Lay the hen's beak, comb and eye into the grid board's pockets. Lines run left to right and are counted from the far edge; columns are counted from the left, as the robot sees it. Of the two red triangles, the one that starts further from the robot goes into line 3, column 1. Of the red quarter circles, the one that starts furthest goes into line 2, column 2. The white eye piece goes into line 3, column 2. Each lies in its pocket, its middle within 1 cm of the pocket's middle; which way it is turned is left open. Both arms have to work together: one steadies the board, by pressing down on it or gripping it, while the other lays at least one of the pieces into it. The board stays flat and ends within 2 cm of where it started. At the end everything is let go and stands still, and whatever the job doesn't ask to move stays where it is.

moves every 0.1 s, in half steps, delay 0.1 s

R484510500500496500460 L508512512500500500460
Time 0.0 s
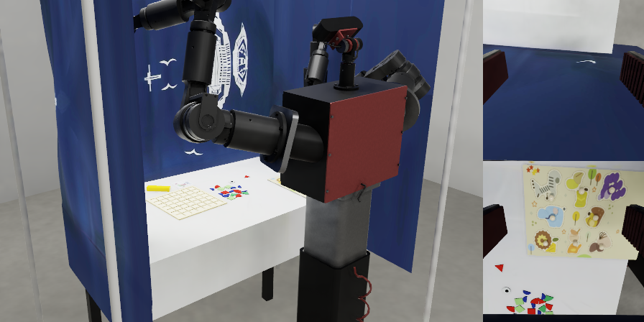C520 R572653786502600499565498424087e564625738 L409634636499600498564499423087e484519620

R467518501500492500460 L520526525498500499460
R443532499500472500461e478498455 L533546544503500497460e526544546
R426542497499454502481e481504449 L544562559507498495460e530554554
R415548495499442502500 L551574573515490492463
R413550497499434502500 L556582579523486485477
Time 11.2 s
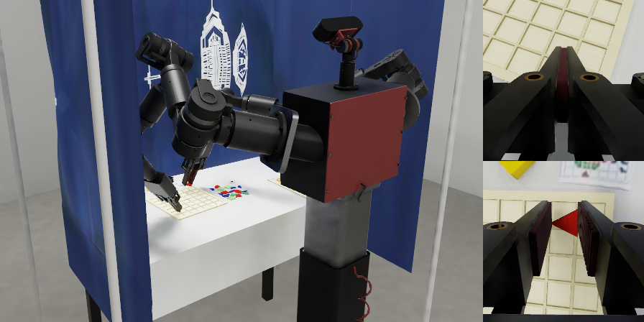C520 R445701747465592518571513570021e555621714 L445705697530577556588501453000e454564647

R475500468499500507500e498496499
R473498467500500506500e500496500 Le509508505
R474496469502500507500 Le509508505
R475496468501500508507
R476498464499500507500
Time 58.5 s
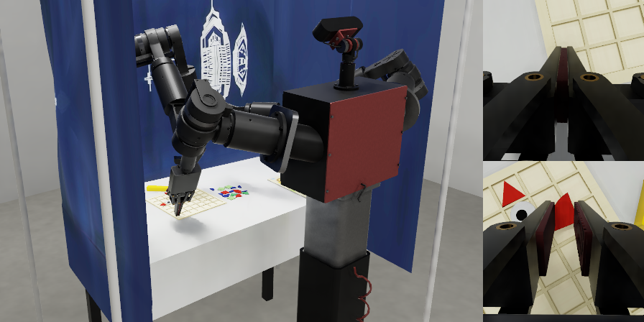C520 R431703728447585491478496597016e558622724 L443707691478589541588501547000e449548638

R487498484505486507500
R491496489503490505500
R494496492502494504500
R495496493
R497498495
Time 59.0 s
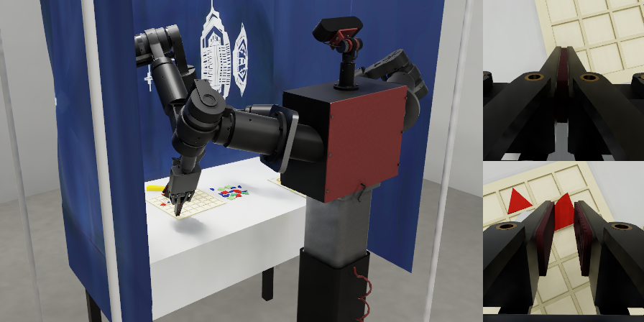C520 R428704726444582490469491595016e559623723 L443707691478589541588501547000e449548638

R500496494
R500496497
R500496497
R500496497
hold
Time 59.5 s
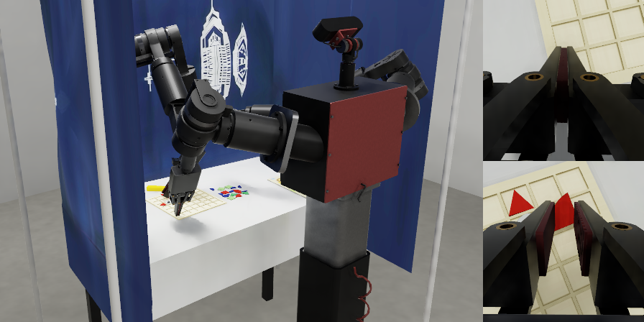C520 R428703725444582490469490594016e559623723 L443707691478589541588501547000e449548638

hold
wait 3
R500502500
R500504500
R500504500
R500504500
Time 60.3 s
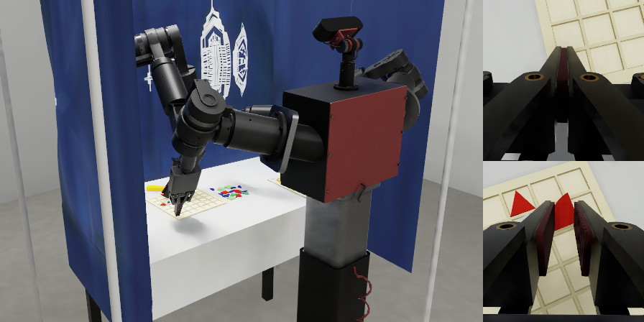C520 R428703725444582489469491594016e559623723 L443707691478589541588501547000e449548638

R500506500
R500506500
R502506501
R500504500
hold
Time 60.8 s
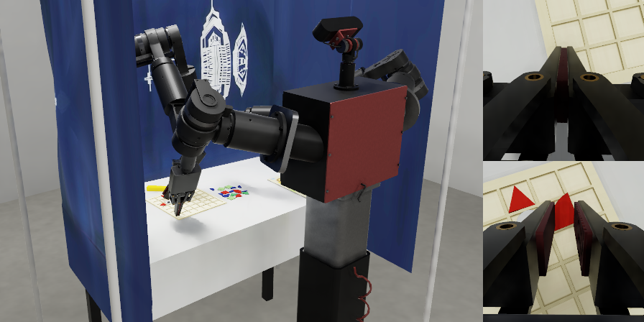C520 R428705725444582490468491594016e559624723 L443707691478589541588501547000e449548638

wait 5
R500498500
R500500500
R497500500
hold
hold
hold
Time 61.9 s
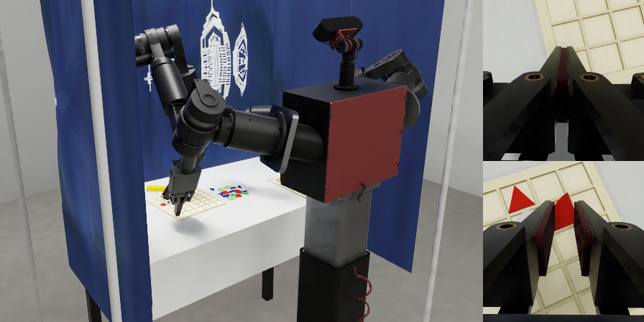C520 R428705725444582489468491594016e559623723 L443707691478589541588501547000e449548638

hold
hold
R498500499
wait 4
R500500500502498501514
R500500500502498501512
R500500500500500500509
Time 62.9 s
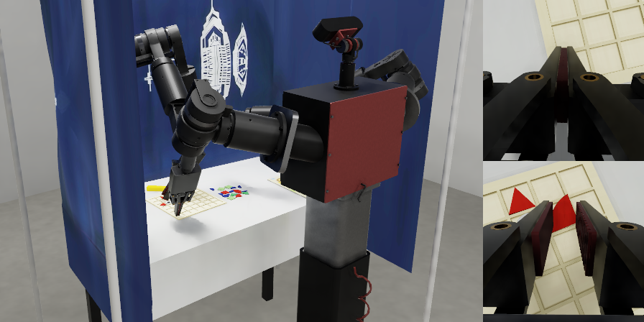C520 R428705725444582489468490594023e559623723 L443707691478589541588501547000e449548638

hold
hold
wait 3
R500492500
R500486500
R500482500
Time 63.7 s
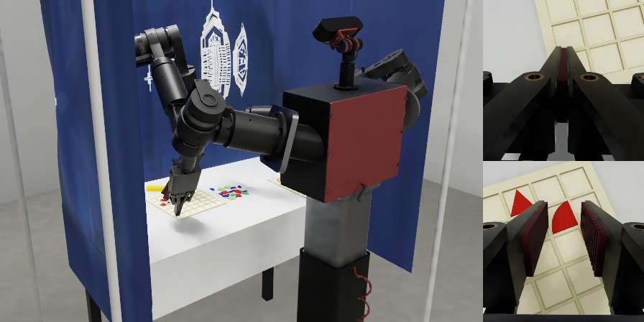C520 R427704724444582489468490594027e559623723 L443707691478589541588501547000e449548638

R500480500
R499488502
hold
hold
hold
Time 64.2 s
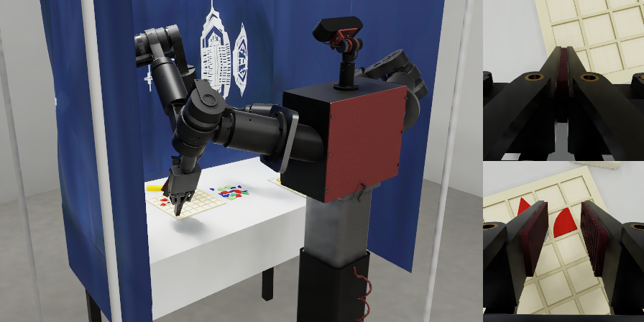C520 R427701724444582489468490594027e559623723 L443707691478589541588501547000e449548638

hold
R500500500500500500495
R500500500500500500495
R502500501500500500495
R500500500500500500495
R500500500500500500495
R500500500500500500495
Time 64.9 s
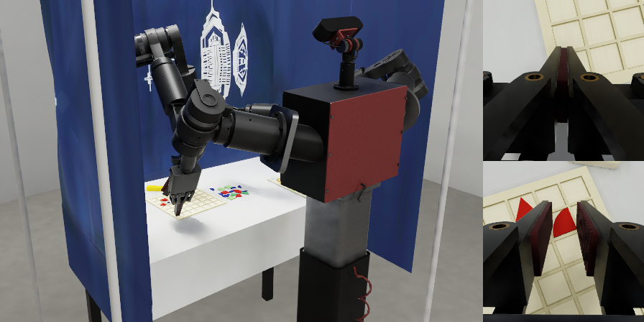C520 R427701724444582489468490594018e559623723 L443707691478589541588501547000e449548638

R500500500500500500495
R500500500500500500495
R500500500500500500495
hold
hold
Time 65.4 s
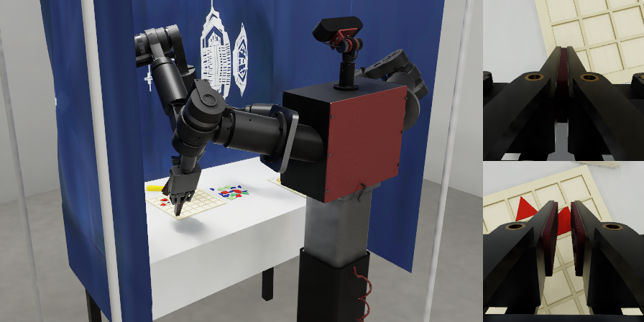C520 R428701724444582489468490594009e559623723 L443707691478589541588501547000e449548638

hold
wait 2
R499508502
R495514503
R496516502
R497514500
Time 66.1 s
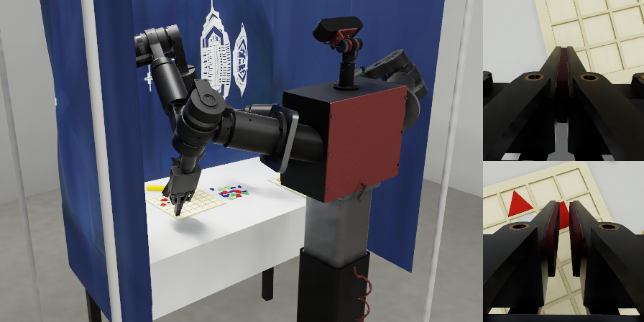C520 R427704726444582490468490594008e558622723 L443707691478589541588501547000e449548638

R497510500
R498506499
hold
hold
hold
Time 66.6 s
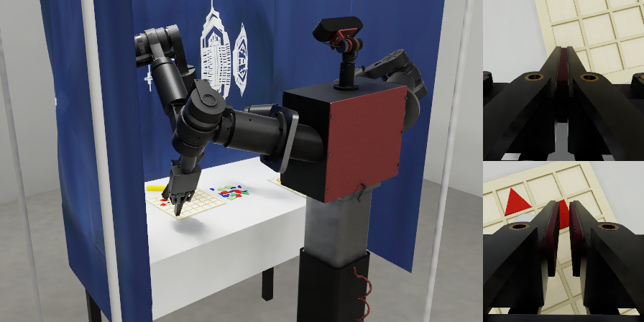C520 R427705725444582490468490594008e557621722 L443707691478589541588501547000e449548638

hold
R500502500500500500510
R500502500500500500510
R500500500500500500507
hold
hold
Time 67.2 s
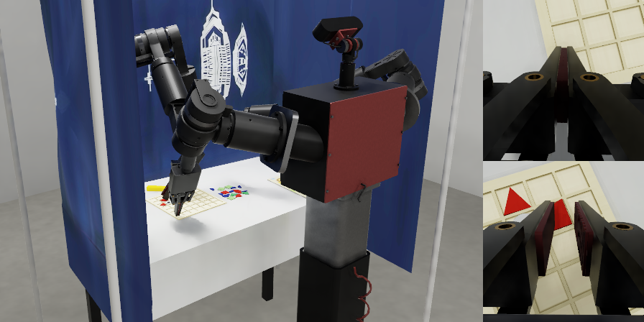C520 R427706726444582490468490594017e557621722 L443707691478589541588501547000e449548638

hold
R500500500500500500514
R500500500500500500514
R500500500500500500510
hold
hold
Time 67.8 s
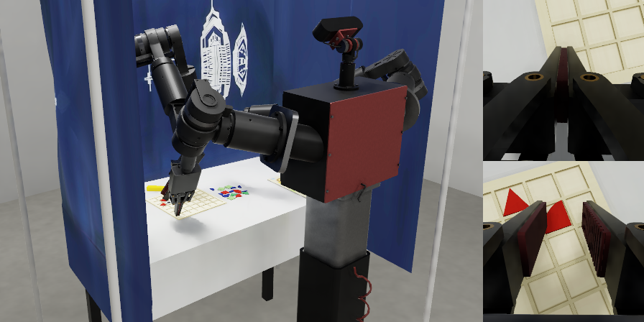C520 R427705726444582490468489594030e557621722 L443707691478589541588501547000e449548638

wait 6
R500500500500500500507
R500500500500500500507
R500500500500500500505
hold
hold
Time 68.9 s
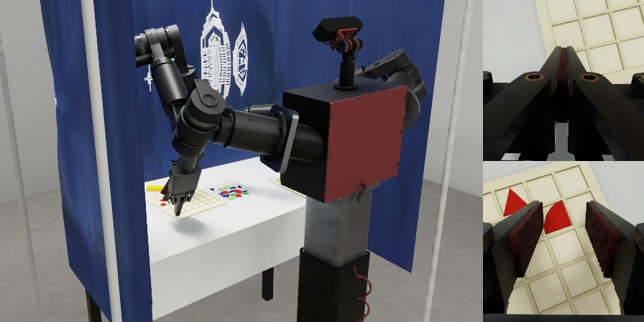C520 R427706726444582490468489594035e558621722 L443707691478589541588501547000e449548638

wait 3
R501488498
R504476498
R515476489500500500510
R524478481500500500510
R521486481502498501507
R517494486
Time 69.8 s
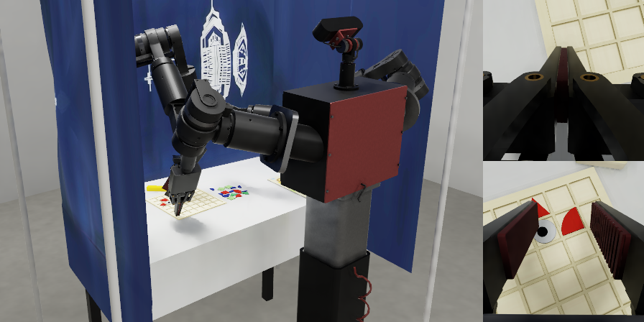C520 R429699722444582489468491594044e561627724 L443707691478589541588501547000e449548638

R511498493
hold
hold
hold
R503484503 L501486498498500499500
R503464503 L501470498
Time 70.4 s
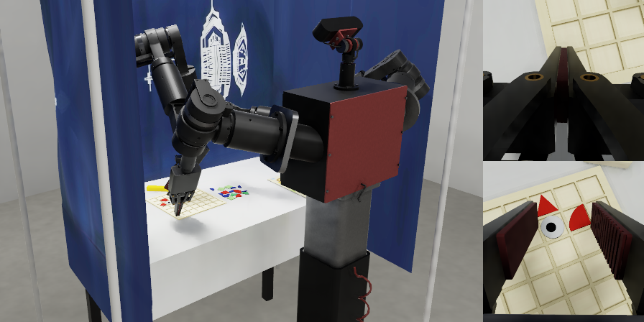C520 R431698720443582489468490594044e563630725 L443706691478589540588500547000e453547638

R524452524505500488500 L498452499493500496500
R546446542508500478500 L494440498487500494500
R566450562512502468500 L492432503490498494500
R581462575514502462500 L476424506490502499500e678502486
R575472569513502466500 L479446500490504502500
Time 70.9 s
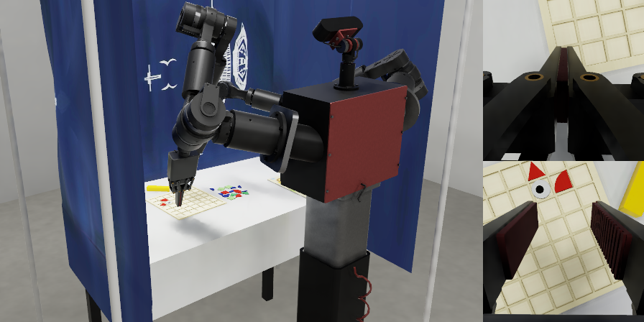C520 R444688730461592494467491594044e559620729 L444694689485594532588498548000e487539637

R564474560511502475500 L489468498494504500500
R546482542506500484500 L496484499e494488492
R528488529503500490500 L499494502
R514494515
R505496504
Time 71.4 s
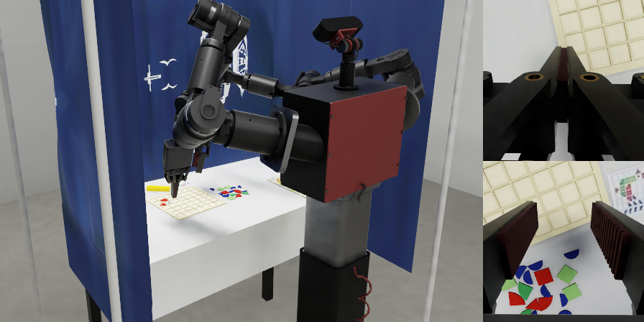C520 R457684741477597501466491594044e556608731 L441688689484595529588500547000e495538635

hold
hold
hold
hold
L500500500500500500540
L500500500500500500540
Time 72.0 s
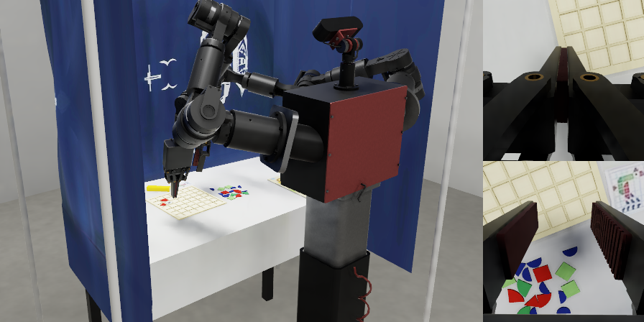C520 R457683742478597501466491593044e556608731 L441688689484595529588500547005e495538635

L500500500500500500540
L500500500500500500531
L500500500500500500518
L500500500500500500508
hold
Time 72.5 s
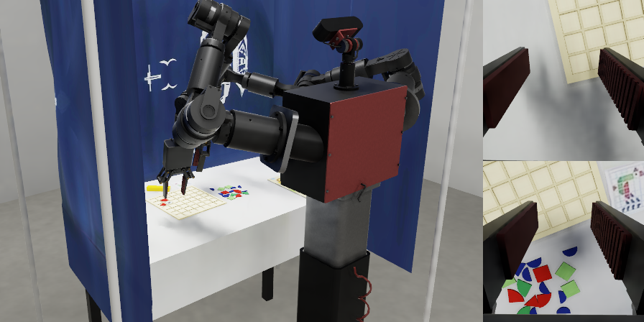C520 R457683742478597501466491593044e556608731 L441688689485595529588500547059e495538635

hold
hold
hold
hold
hold
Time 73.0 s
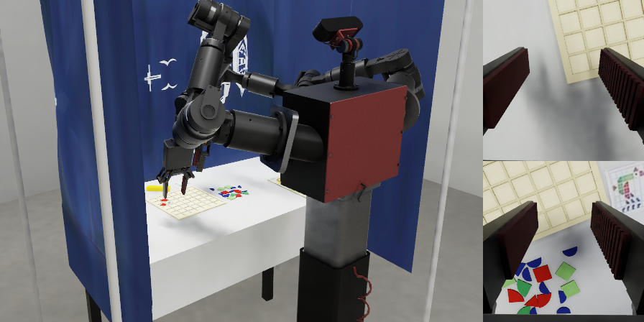C520 R457683742478597501466491593044e556608731 L441688689485595529588500547059e495538635

hold
hold
hold
hold
hold
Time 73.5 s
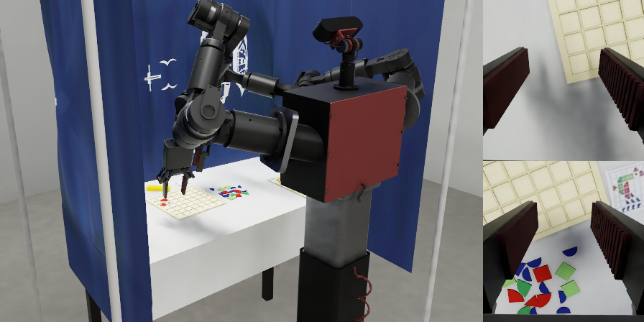C520 R457683742478597501466491593044e556608731 L441688689485595529588500547059e495538635

hold
hold
hold
hold
hold
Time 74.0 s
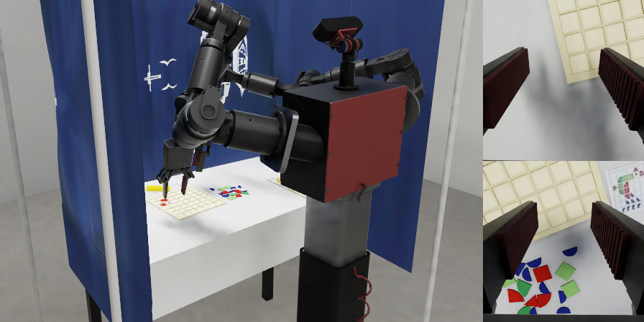C520 R457683742478597501466491593044e556608731 L441688689485595529588500547059e495538635

done
